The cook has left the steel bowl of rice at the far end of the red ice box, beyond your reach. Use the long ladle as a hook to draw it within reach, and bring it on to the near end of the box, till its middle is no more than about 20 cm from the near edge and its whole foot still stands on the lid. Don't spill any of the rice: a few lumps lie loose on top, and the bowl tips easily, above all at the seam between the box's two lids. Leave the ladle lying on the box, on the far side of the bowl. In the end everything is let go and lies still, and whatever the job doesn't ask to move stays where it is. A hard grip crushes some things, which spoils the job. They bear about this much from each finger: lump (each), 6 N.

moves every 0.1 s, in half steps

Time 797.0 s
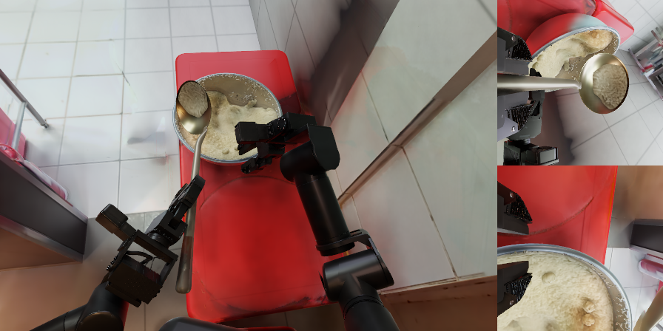C562 R511704362454588508482481596034e564659275 L482673331535525590552415503020e392661223

R488522501
R490518501e519492506
R490518503e525488508
R500520504
R496516500
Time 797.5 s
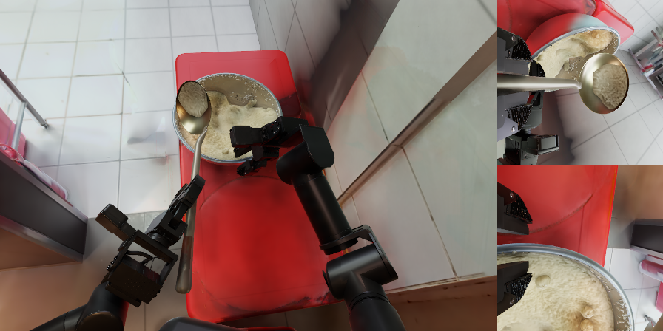C562 R508709362454588508481481596033e566657276 L482673331535525590552415503020e392661223

R494512501
R492510501e512492505
R492512501e517490507
R504510504502502498467
R502506502500502500467
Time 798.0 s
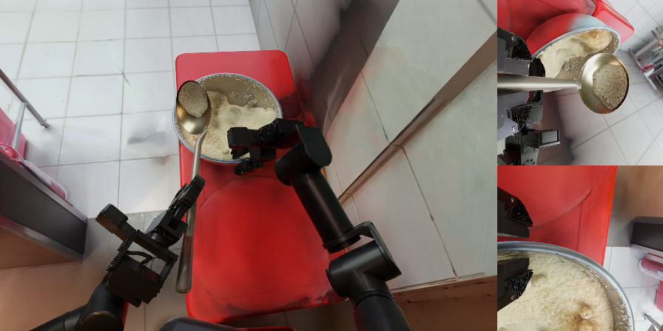C562 R506710363453588509482481596019e567656277 L482673331535525590552415503020e392661223

R504504498500500500476
R504506498500500498490
R504506498500500498490e512494503
R504506498500500498490e510494503
R504506498
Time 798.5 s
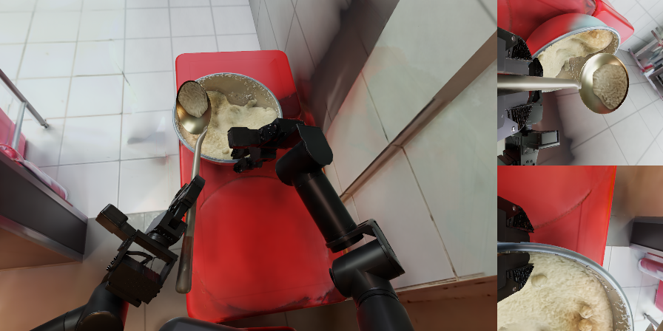C562 R506710363453588509482480596012e568655277 L482673331535525590552415503020e392661223

R502506498
R502506498
R502506498
R502506498
R502506498
R502506498
R502506498
R502506498
R502506498
R502506498
R502506498e477516490
R502506498e463524485
R500504496
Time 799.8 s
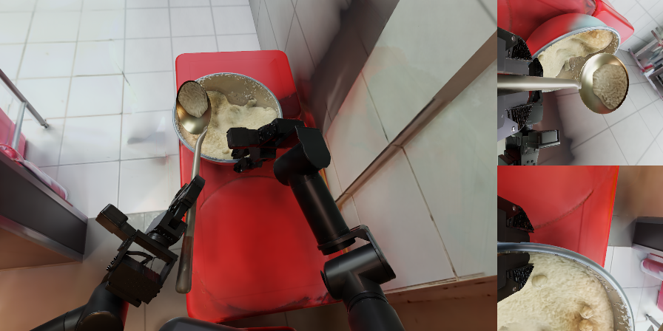C562 R507710363454588510481480596011e564657276 L482673331535525590552415503020e392661223

R502504496
R502506496
R502506496
R502504496
R502504496
R502504496
R502504496
R502504496
R502504496
R502504496
R502504496
R502504496
R502504496
R501502494
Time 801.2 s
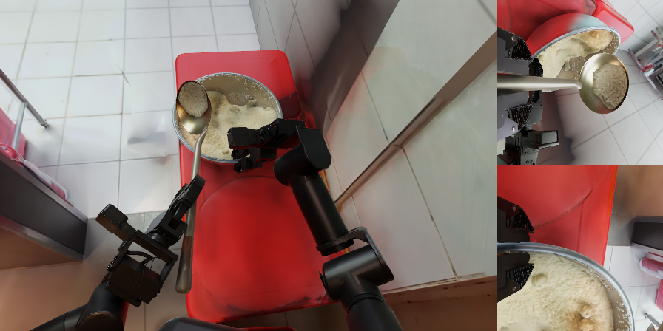C562 R507710363454588510482480596011e564658275 L482673331535525590552415503020e392661223

R501500490
R503496486e524496500
R506496477496498500490e536500495
R508494473
R505494465498498502490
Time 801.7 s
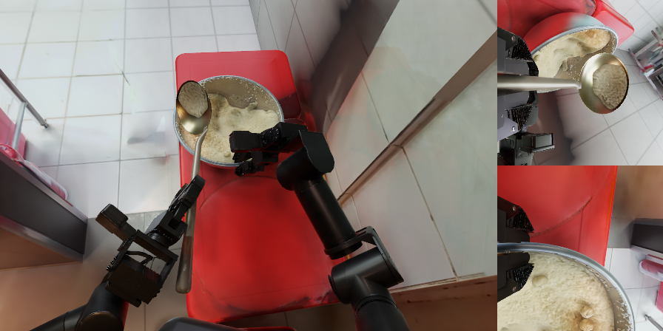C562 R508710359453588509482481597011e570659273 L482673331535525590552415503020e392661223

R504494459
R504494453498498504490e540516474
R506494451498498504490e544514474
R506494451498496504490
R503496449499496506490
